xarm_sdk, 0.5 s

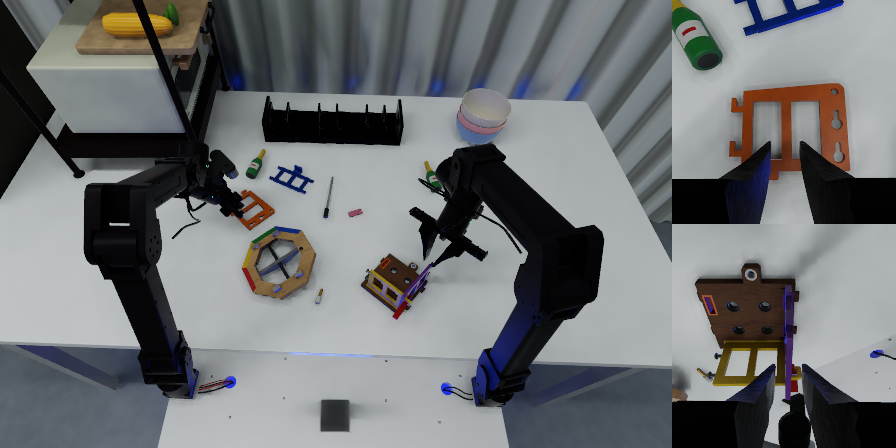R 235 -196 125, -31 25 -92, -65 -76 1, 21. L 429 265 48, 36 -36 -86, -71 -71 0, 22. Camera -171 4 853, 56 1 -83, 2 -100 1
right.set_servo_cartesian([234.8, -195.5, 125.5, 179.2, 23.7, -40.7])
right.set_gripper_position(199)
left.set_servo_cartesian([429.5, 264.5, 47.9, -179.7, -30.4, -45.3])
left.set_gripper_position(217)

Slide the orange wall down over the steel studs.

right.set_servo_cartesian([234.9, -195.6, 125.4, 179.2, 23.7, -40.7])
right.set_gripper_position(206)
left.set_servo_cartesian([438.1, 255.2, 24.1, -179.8, -30.3, -45.1])
left.set_gripper_position(221)
